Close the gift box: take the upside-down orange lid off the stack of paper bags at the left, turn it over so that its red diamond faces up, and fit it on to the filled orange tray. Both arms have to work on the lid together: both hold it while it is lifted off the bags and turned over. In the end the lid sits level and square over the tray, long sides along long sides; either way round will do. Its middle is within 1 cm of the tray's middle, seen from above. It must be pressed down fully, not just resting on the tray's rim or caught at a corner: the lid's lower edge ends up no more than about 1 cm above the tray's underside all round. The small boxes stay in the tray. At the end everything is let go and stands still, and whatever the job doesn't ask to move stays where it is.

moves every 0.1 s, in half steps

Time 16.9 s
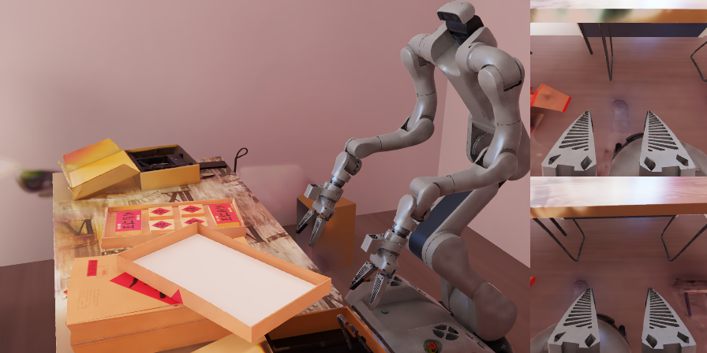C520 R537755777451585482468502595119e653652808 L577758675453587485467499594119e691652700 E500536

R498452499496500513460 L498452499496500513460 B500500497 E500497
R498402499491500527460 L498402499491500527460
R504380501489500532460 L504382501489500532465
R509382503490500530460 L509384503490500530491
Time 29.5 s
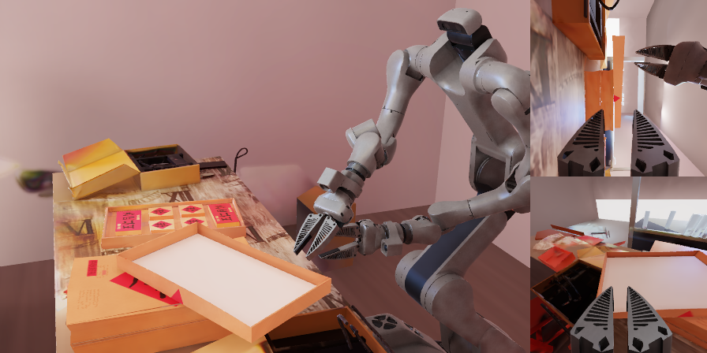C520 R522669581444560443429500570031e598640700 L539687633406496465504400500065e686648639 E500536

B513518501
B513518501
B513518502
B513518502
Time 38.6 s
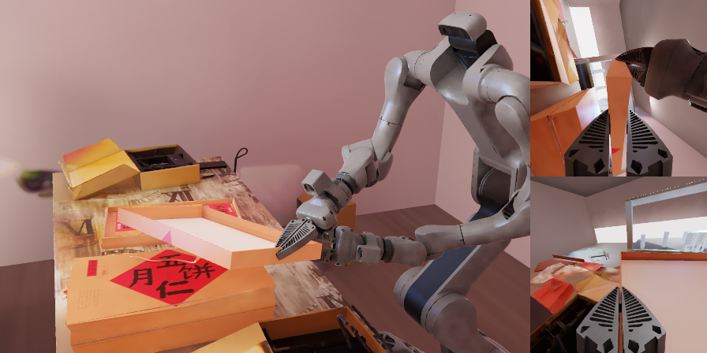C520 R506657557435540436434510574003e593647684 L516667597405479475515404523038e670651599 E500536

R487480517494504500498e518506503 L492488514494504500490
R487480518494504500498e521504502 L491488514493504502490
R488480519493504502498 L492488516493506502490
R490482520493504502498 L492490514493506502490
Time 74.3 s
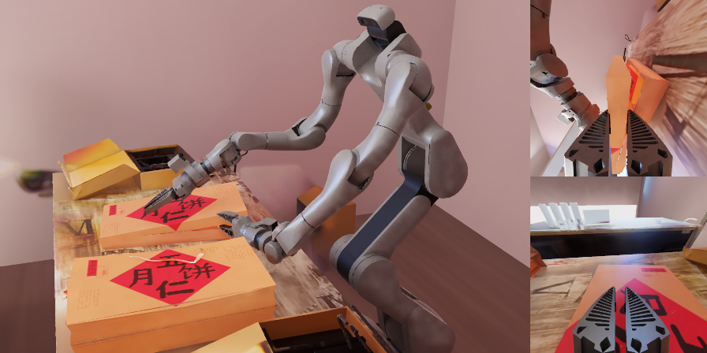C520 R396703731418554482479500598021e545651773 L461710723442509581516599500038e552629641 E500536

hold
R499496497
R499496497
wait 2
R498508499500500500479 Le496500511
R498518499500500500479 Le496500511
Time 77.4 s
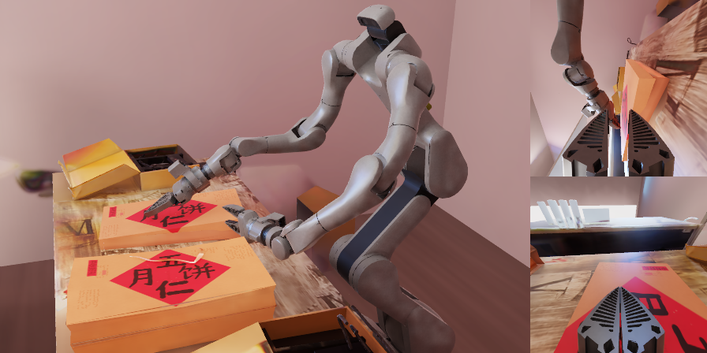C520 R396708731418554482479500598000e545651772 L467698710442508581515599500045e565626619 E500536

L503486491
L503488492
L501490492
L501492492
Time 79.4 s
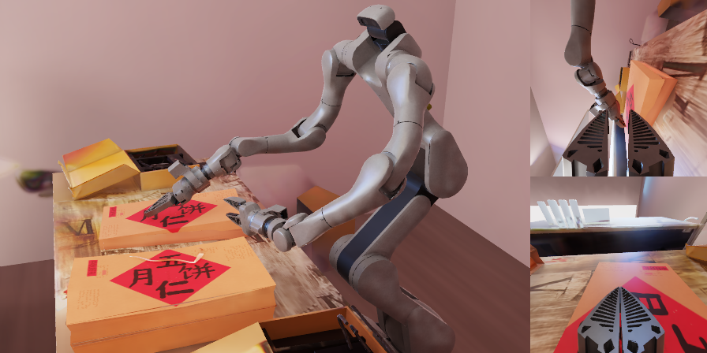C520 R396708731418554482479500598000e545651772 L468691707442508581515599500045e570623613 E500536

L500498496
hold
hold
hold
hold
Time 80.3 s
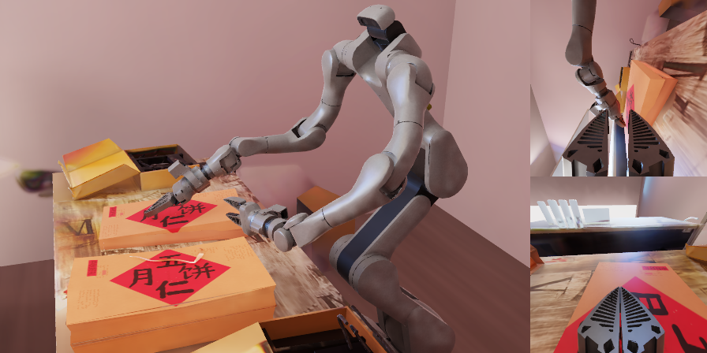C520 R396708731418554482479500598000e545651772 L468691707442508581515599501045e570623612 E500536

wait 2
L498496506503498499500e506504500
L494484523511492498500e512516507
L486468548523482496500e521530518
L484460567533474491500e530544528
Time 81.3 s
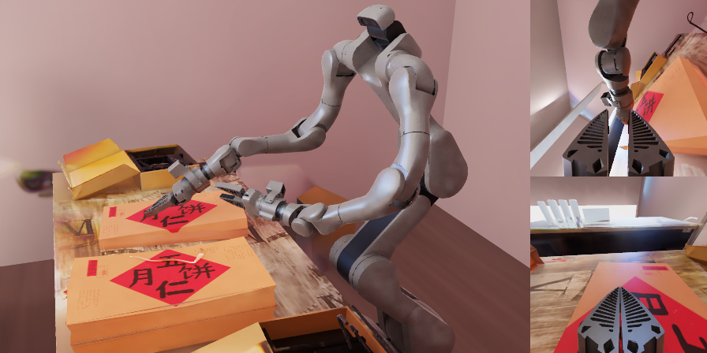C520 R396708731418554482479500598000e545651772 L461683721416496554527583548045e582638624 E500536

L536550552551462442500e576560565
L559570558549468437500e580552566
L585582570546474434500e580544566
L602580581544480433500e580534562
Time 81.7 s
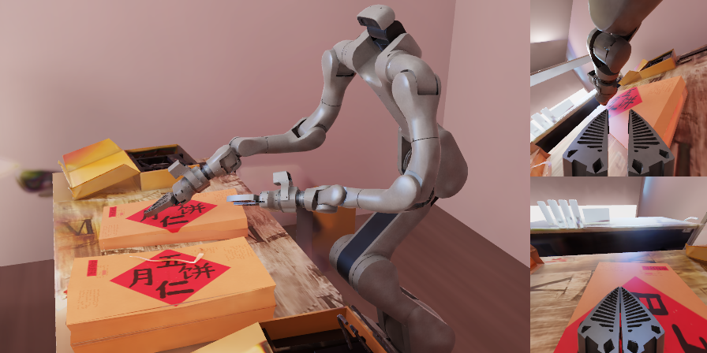C520 R396708731418554482479500598000e545651772 L473697732409521536542546578045e597647635 E500536

L610566588539488440500e573526557
L605548584532494448500e561518548
L588530569525498460500e548512537
L554512545515498478500e530506524
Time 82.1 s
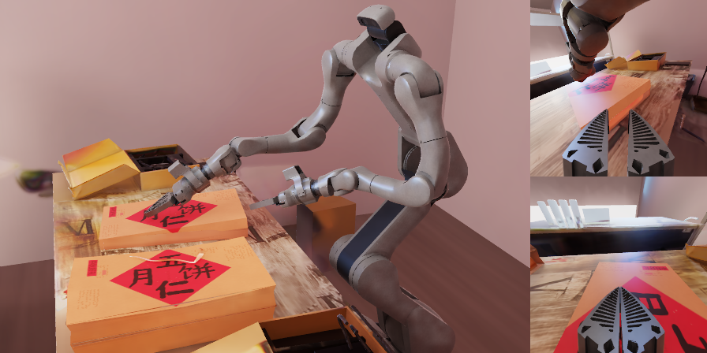C520 R396708731418554482479500598000e545651772 L492706747418542539549515586045e607651643 E500536

L522502521507498492500e513502511
L506496507
L501494503
L501494503
L500494504
L501494503
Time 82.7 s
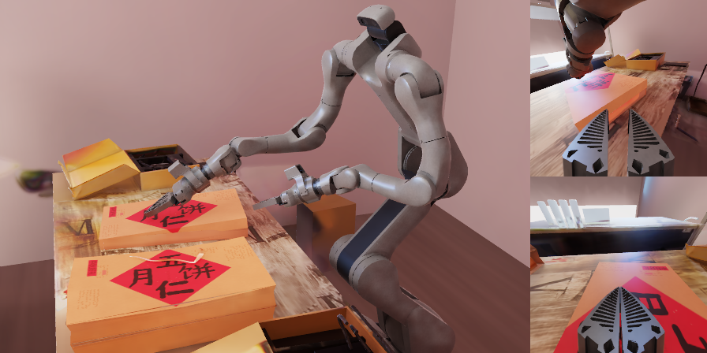C520 R396708731418554482479500598000e545651772 L494707748419543539549512587045e608651645 E500536

L499496502
hold
hold
L500502500500500500460
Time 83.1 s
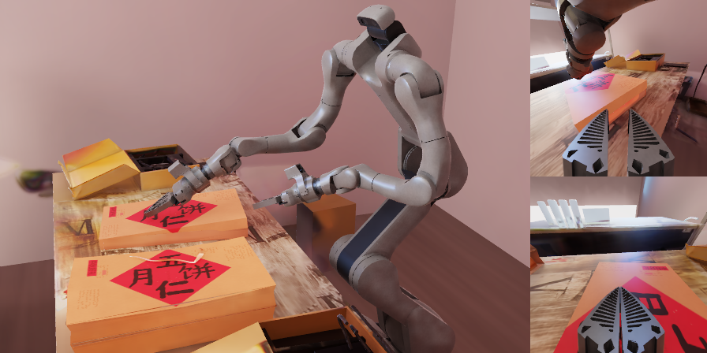C520 R396708731418554482479500598000e545651772 L494706748419543540549512587036e608651645 E500536

L500504500500500500460
L498506499500500500474
L498506499
L497504501
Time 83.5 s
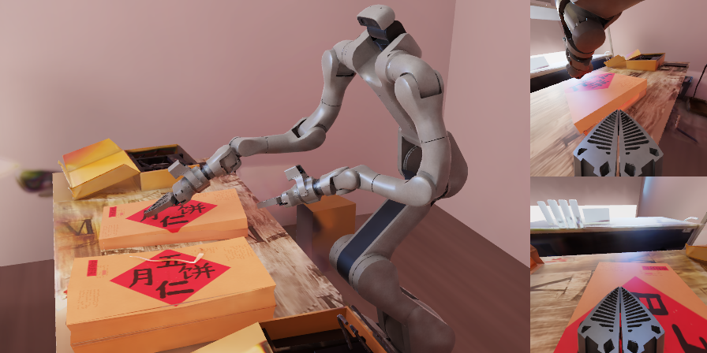C520 R396708731418554482479500598000e545651772 L494707748419543540549512587000e608651645 E500536

L497504501
R500500500 L496504500
R500502500 L496504499
L496504499
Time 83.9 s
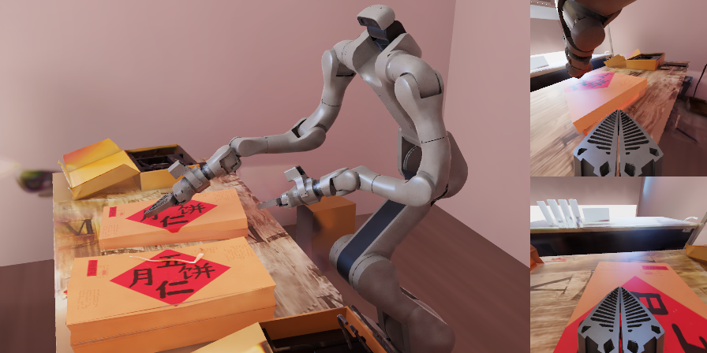C520 R396708731418554482479500598000e545651772 L494708748419543540549512587000e608651645 E500536

L496504499
L494504498
L494504500
L494504500
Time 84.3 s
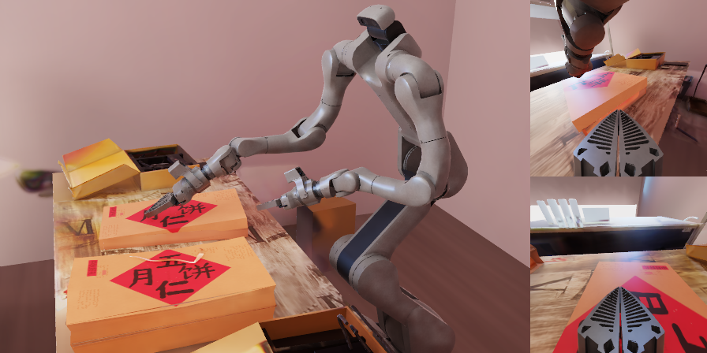C520 R396709731418554482479500598000e545651772 L493709748419543540549512587000e608651645 E500536

L494504498
L494502498
L494502498
R500500500 L494504498
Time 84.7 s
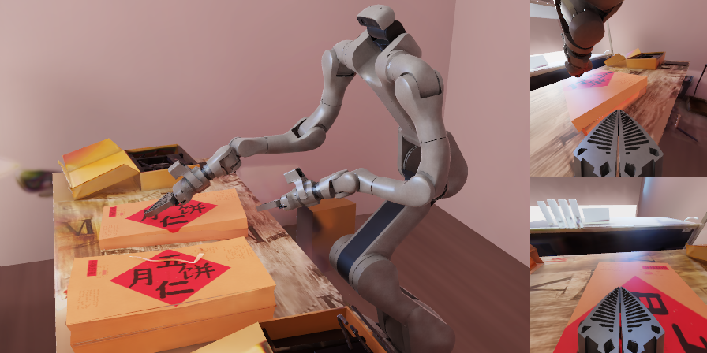C520 R396708731418554482479500598000e545651772 L493710748419543540549512587000e608651645 E500536

L494504498
R500502500 L494504498
L494502498
L494502500
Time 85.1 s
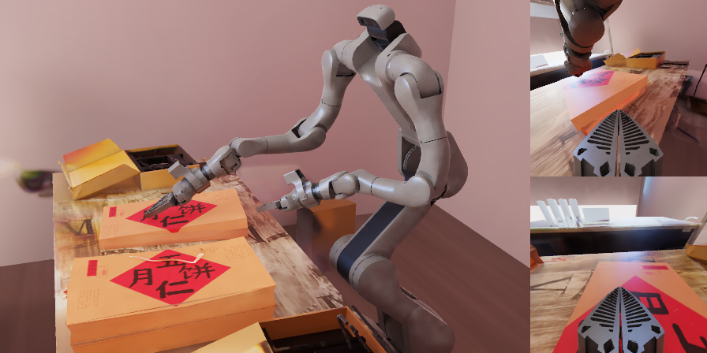C520 R396709731418554482479500598000e545651772 L493711748419543540549512587000e608651645 E500536

L492504499
L492504497
L494504498
L494502498
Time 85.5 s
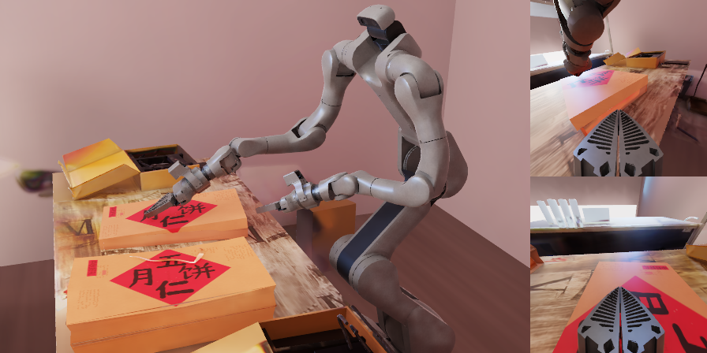C520 R396709731418554482479500598000e545651772 L493712748419543540549512587000e607651645 E500536

L492502497
R500502500 L492504497
L492504497
L492504497
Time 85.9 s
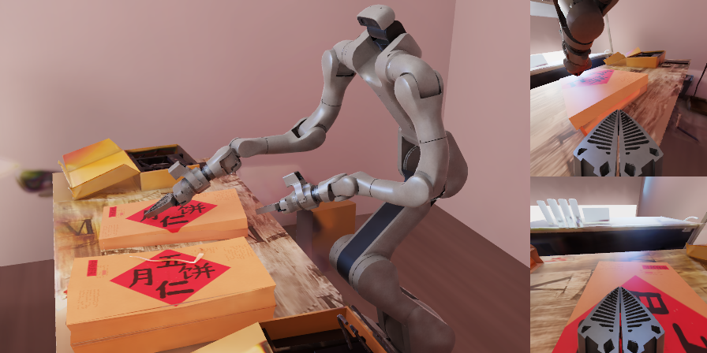C520 R396709731418554482479500598000e545651772 L493713748419543540549512587000e607651646 E500536

L492502497
L492502497
L492502497
L492502497
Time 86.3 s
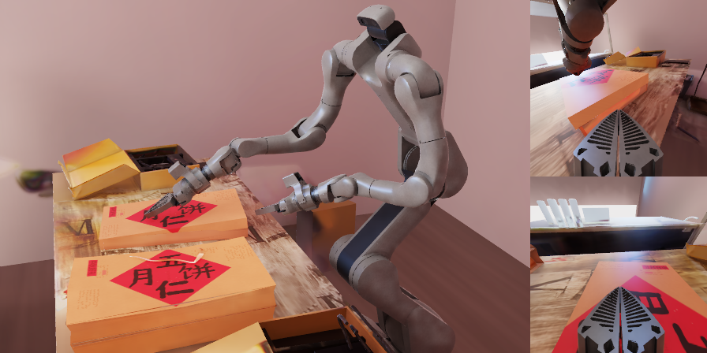C520 R396709731418554482479500598000e545651772 L492714748419543540549512587000e606651646 E500536

L492502497
R499500502 L492504497
R499500502 L493504495
R499500502 L493504495
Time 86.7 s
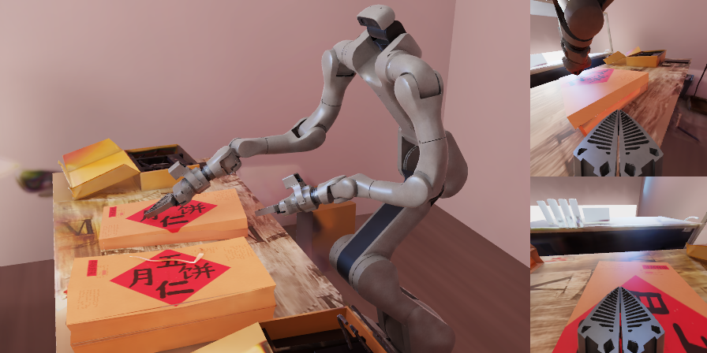C520 R396709731418554482478500598000e545651772 L492715748419543540549512587000e606651646 E500536

R499500502 L492502497
R499502502 L492502497
L492502497
L492504497
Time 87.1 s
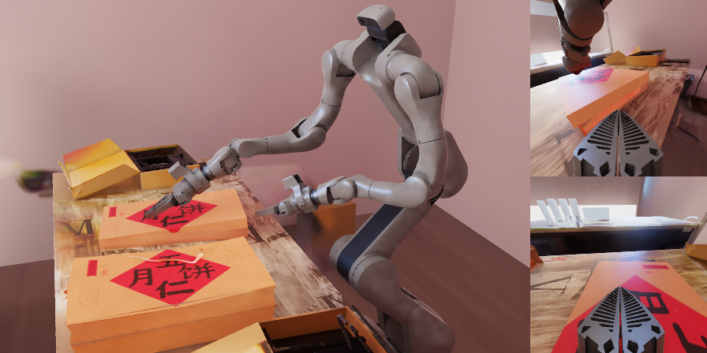C520 R396709731418554482479500598000e545651772 L492716748419543540549512587000e606652646 E500536

L491504497
L491502497
L491502495
L492502497
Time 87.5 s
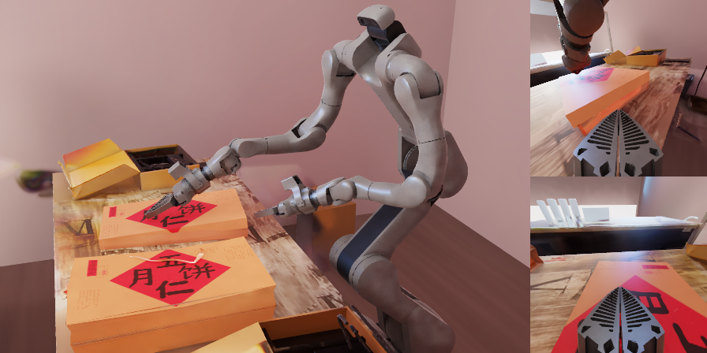C520 R396709731418554482479500598000e545651772 L491717748419543540549512587000e605652646 E500536

L492502497
R500500500 L492502497
R500502500 L492504497
R500502500 L492504497
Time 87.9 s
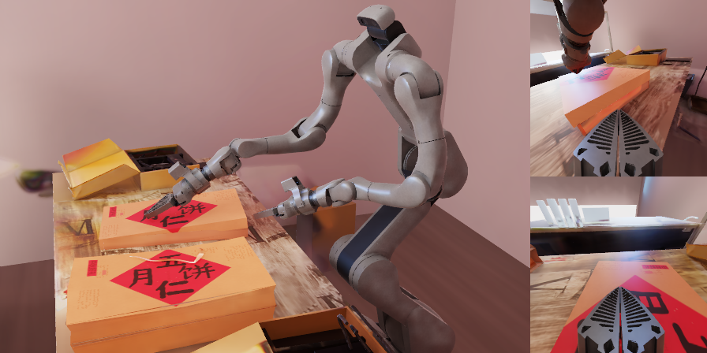C520 R396710731418554482479500598000e545651772 L491718748419543540549512587000e605652647 E500536

R501500498 L491502497
L491502497
L491502497
R498500499 L492502497
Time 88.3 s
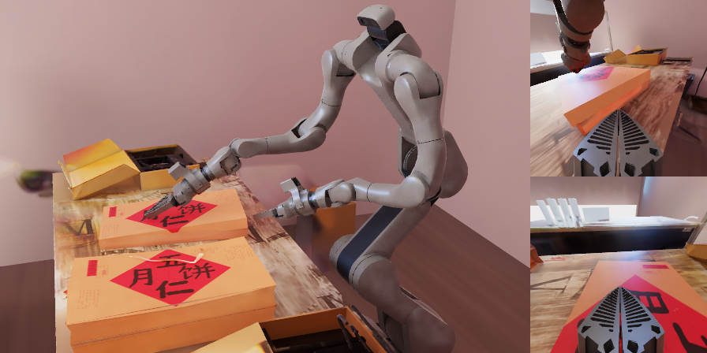C520 R396710731418554482479500598000e545651772 L490718748419543540549512586000e604652647 E500536

L493502495
L491504495
R499500497 L491504497
L491502497
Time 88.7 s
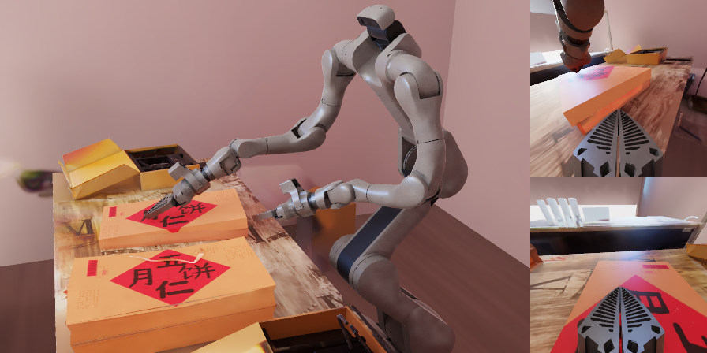C520 R396710731418554482478500598000e545651772 L490719748419543540549512586000e604652647 E500536

L492502497
L492502497
R500500500 L492502497
L491502497
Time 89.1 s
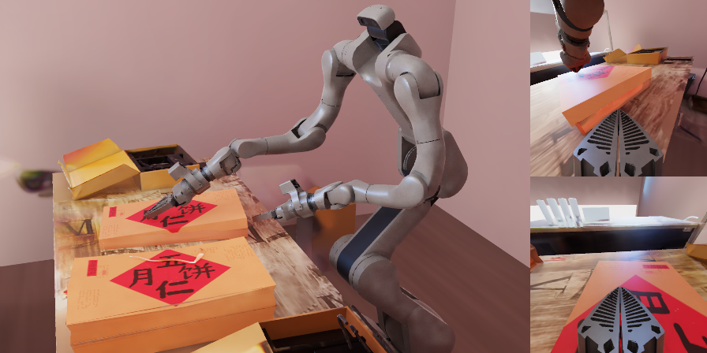C520 R396710731418554482479500598000e545651772 L489720748419543540549512587000e604652647 E500536

L491502497
R500502500 L491502497
L491502497
L489502496
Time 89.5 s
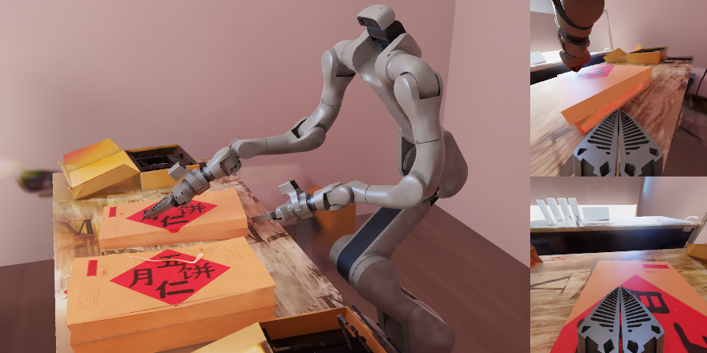C520 R396710731418554482479500598000e545651772 L489721748419543540549512586000e603652648 E500536

L489500496
L491500497
L491502497
L491502495
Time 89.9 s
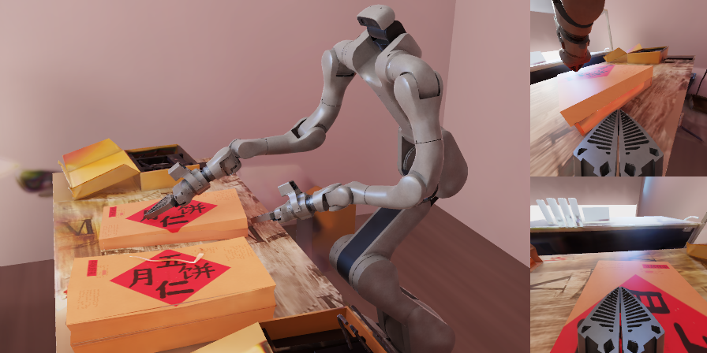C520 R396710731418554482479500598000e545651772 L488722748419543540549512586000e602652648 E500536

R500500500 L491502495
R500502500 L491502497
L491502497
L489502496
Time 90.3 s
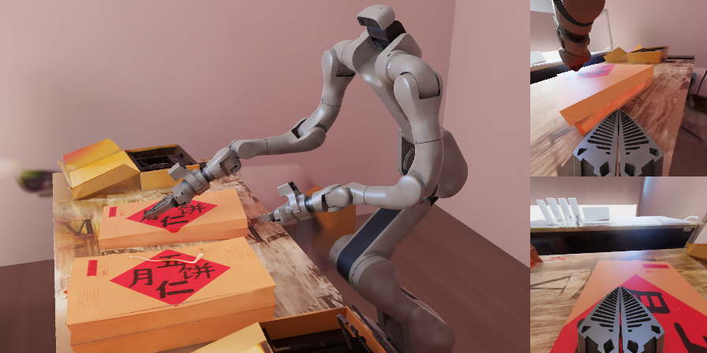C520 R396710731418554482479500598000e545651772 L487722747419543540549512586000e602652648 E500536

L489502496
L491500497
L491500497
L491500497
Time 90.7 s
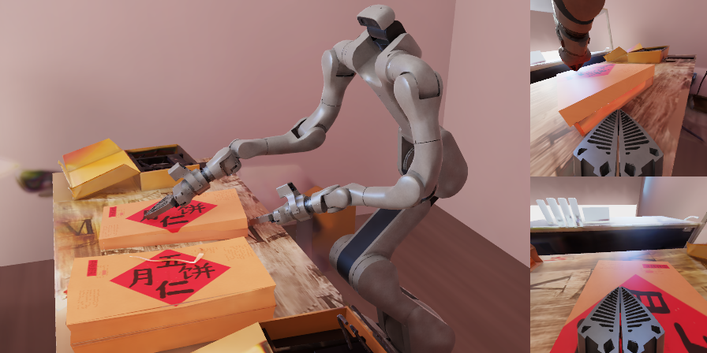C520 R396710731418554482479500598000e545651772 L487723747419543540549512586000e601652648 E500536

R500502500 L489500496
L489500496
L489500496
L489498496
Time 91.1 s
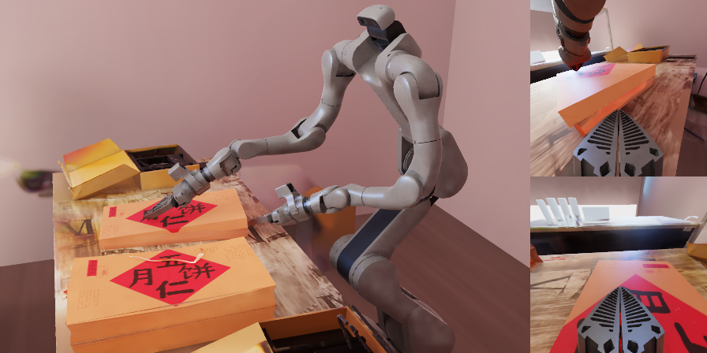C520 R396711731418554482479500598000e545651772 L486723747419543540549512586000e601652649 E500536

L489498496
L489500494
L489500494
L489500496
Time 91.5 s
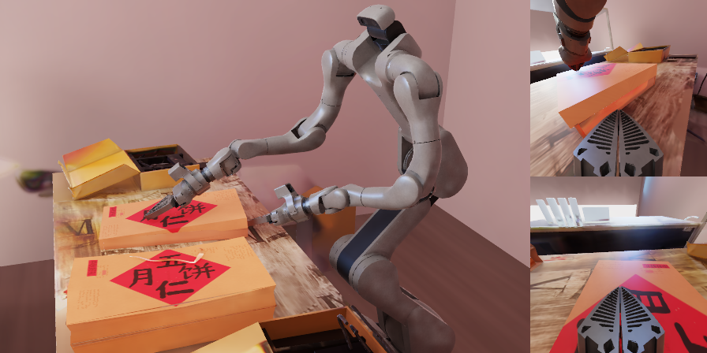C520 R396711731418554482479500598000e545651772 L485724747419543540549512586000e600652649 E500536

R500502500 L489500496
L489500496
L489500496
L489498496
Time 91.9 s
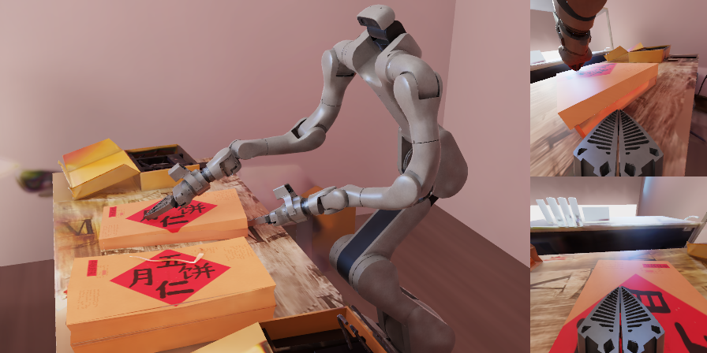C520 R396711731418554482479500598000e545651772 L484724747419543540549512586000e599652649 E500536

L491498497
R500502500 L492498497
R500504500 L494500498
R502506501 L494498498
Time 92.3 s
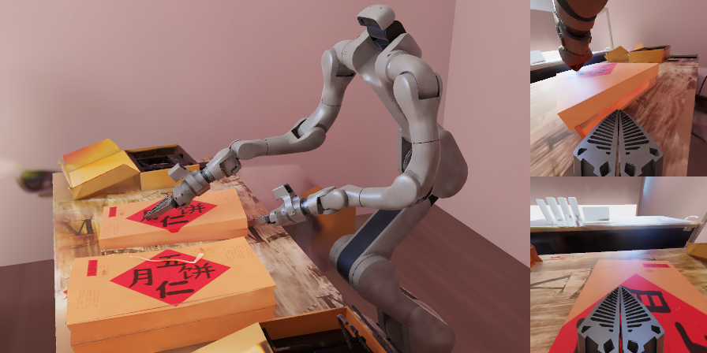C520 R396711731418554482479500598000e545651772 L484724747419543540549512587000e599652649 E500536

R500506500 L492498497
R500506500 L494498498
R502508501
R500500500
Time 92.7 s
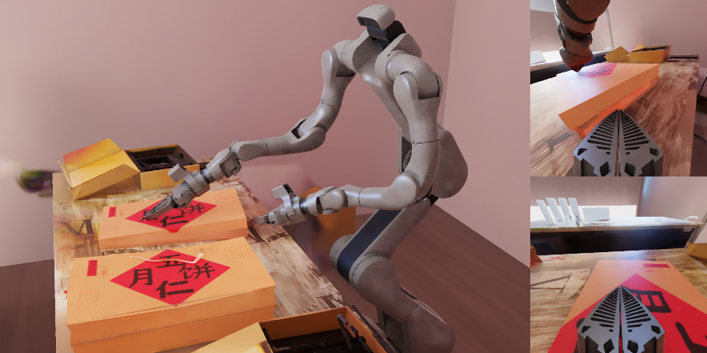C520 R395711731417553482479500598000e545651772 L483724746419543540549512587000e599652649 E500536

hold
hold
hold
hold
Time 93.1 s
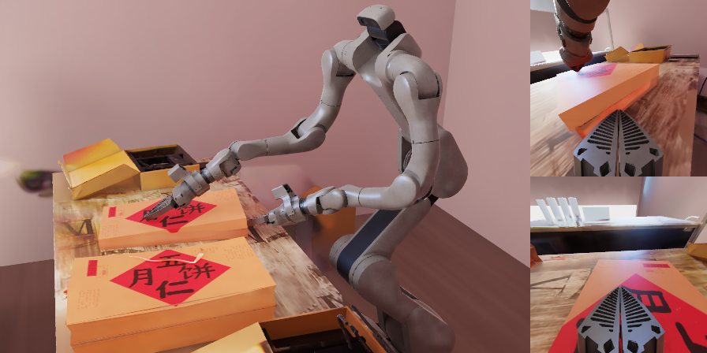C520 R395711731418554482478500598000e545651772 L483724746419543540549512587000e599652649 E500536

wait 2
R501502503
R501504503 L496500499
R504504501 L496500500
R506504502 L496500500
R508504503 L494498498
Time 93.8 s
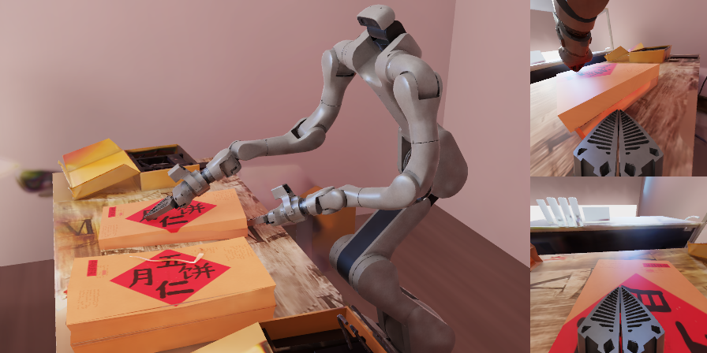C520 R395711730418554482478500598000e545651772 L482724747419543540549512587000e598652649 E500536

R506504502 L497498497
R505504504 L497500497
R507504505 L497500497
R509504505 L495498496
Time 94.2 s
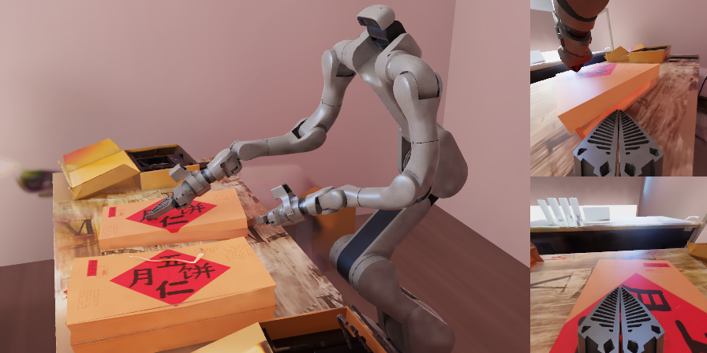C520 R396711730418554481478500598000e546651772 L482724747419543540549512586000e598652649 E500536

R507504505 L495500496
R506506507 L497500497
R506506507
R506506507
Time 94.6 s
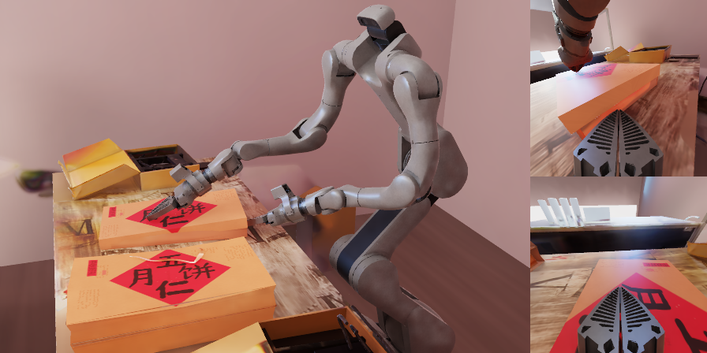C520 R397711730418554481478500598000e546651772 L482724747419543540549512586000e598652649 E500536

R506504507
R504506506
R504506506
R502504505
R502506505
R502504505
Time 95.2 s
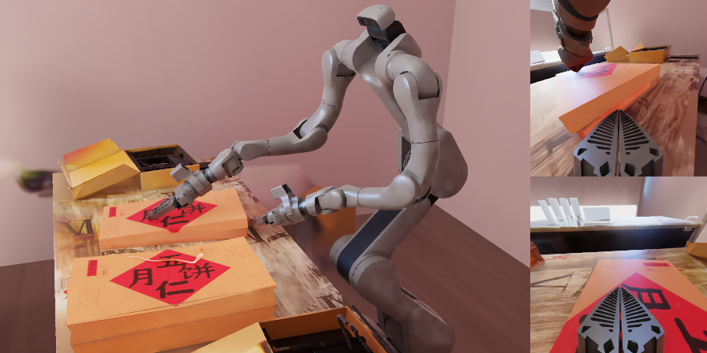C520 R397711730418554481478500598000e547651772 L482724747419543540549512586000e598652649 E500536

R502504505
R502504505
hold
hold
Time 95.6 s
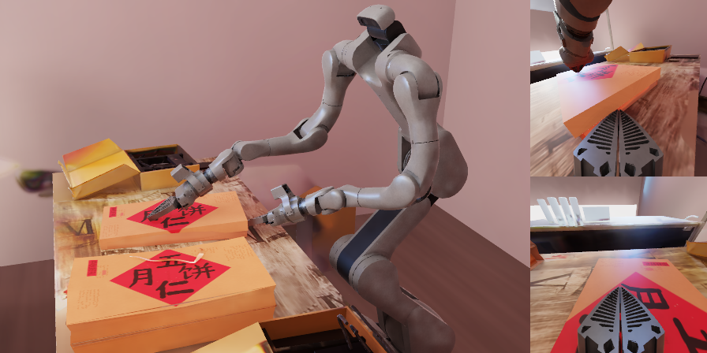C520 R398712731418554482478500598000e547651773 L482724746419543540549512587000e598652649 E500536

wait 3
L506500500
L514498503
L521500506
L526500510
L530490511
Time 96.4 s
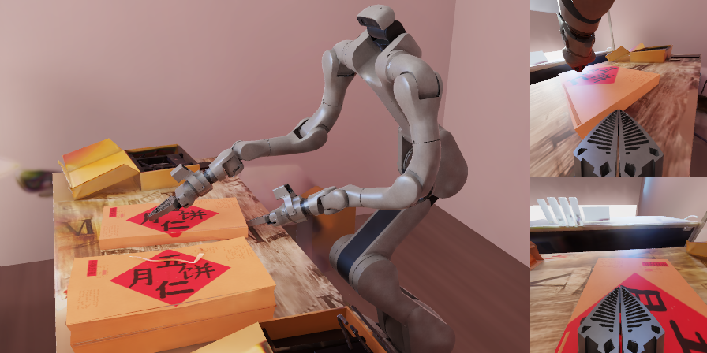C520 R398712731418554482478500598000e547651773 L483724745418543539548512587000e599652649 E500536

L533476510
L544456503501502498520
L551438495501502498520
L555422489501502498536
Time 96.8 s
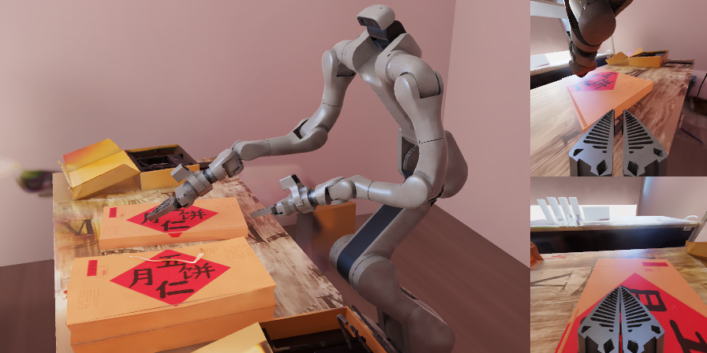C520 R398712731418554482478500598000e547651773 L490712745418542539548512587023e606651644 E500536

L555416484498502499523
L539450493498502499512
L522486499
L511502504
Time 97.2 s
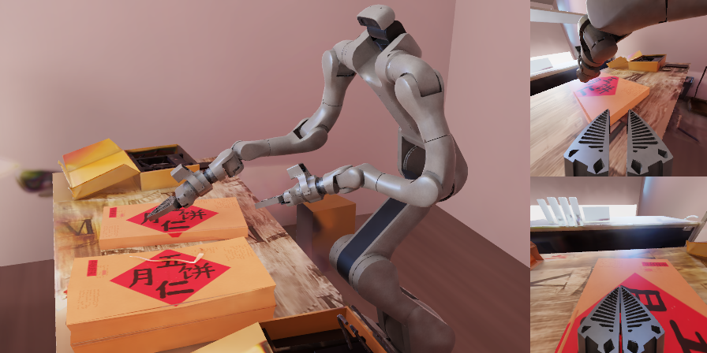C520 R398712731418554482478500598000e547651773 L495703742418543539548513587039e611649640 E500536

L507502505
L507502505
L507502505
L507502505
L505502504
L503500503
